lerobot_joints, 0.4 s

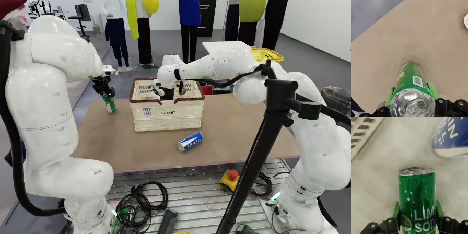R joints 43 45 -5 -70 15 114 -100, 548 98 31, -12 11 -99, 70 71 -1, 54. L joints -11 11 17 -116 -12 135 42, 622 448 97, 15 -9 -99, -47 -88 1, 54. Camera -304 133 674, 77 -9 -63, -10 -99 1
{"right_j1.pos": 42.6, "right_j2.pos": 45.1, "right_j3.pos": -5.1, "right_j4.pos": -70.3, "right_j5.pos": 14.9, "right_j6.pos": 113.7, "right_j7.pos": -99.6, "right_grip.pos": 62, "left_j1.pos": -11.2, "left_j2.pos": 11.2, "left_j3.pos": 17.2, "left_j4.pos": -116.2, "left_j5.pos": -11.8, "left_j6.pos": 135.1, "left_j7.pos": 42.0, "left_grip.pos": 61}

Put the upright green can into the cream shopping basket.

{"right_j1.pos": 42.7, "right_j2.pos": 43.8, "right_j3.pos": -5.1, "right_j4.pos": -71.0, "right_j5.pos": 14.8, "right_j6.pos": 113.2, "right_j7.pos": -99.3, "right_grip.pos": 82, "left_j1.pos": -13.2, "left_j2.pos": 6.8, "left_j3.pos": 17.4, "left_j4.pos": -113.6, "left_j5.pos": -8.6, "left_j6.pos": 128.8, "left_j7.pos": 37.0, "left_grip.pos": 16}
